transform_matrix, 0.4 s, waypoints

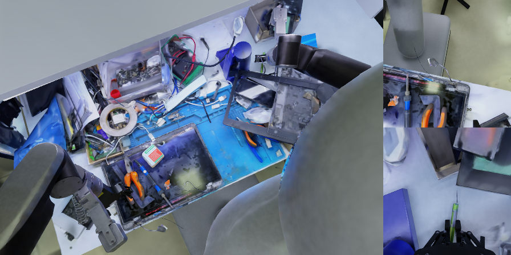R 466 -333 9, 40 -22 -89, -49 -87 0, 9. L 209 313 98, -31 -7 -95, -24 97 1, 67. Camera 129 123 819, 26 -12 -96, -43 -90 0
right matrix: 0.778 -0.487 0.396 0.466 -0.434 -0.873 -0.222 -0.333 0.454 0.001 -0.891 0.009; gripper: 0.009
left matrix: -0.920 -0.244 -0.306 0.209 -0.234 0.970 -0.069 0.313 0.314 0.008 -0.949 0.098; gripper: 0.067

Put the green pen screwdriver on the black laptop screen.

right matrix: 0.890 -0.062 0.451 0.456 -0.057 -0.998 -0.025 -0.335 0.452 -0.003 -0.892 0.068; gripper: 0.000
left matrix: -0.920 -0.244 -0.307 0.209 -0.234 0.970 -0.069 0.312 0.314 0.008 -0.949 0.098; gripper: 0.068
